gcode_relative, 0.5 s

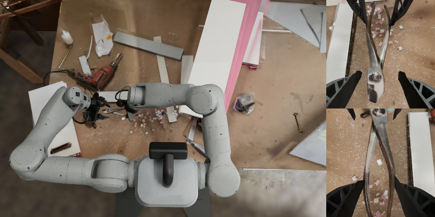R 329 211 152, 0 34 -94, 100 0 0, 49. L 324 312 165, 2 -46 -89, -100 -4 -1, 64. Camera -20 15 1306, 31 0 -95, 3 -100 0

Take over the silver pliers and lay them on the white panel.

T1 G91 G1 X0.0 Y0.0 Z0.0 A0.0 B0.0 C0.0 S5.8
T2 G91 G1 X5.4 Y1.1 Z0.9 A0.0 B0.0 C0.0 S23.1
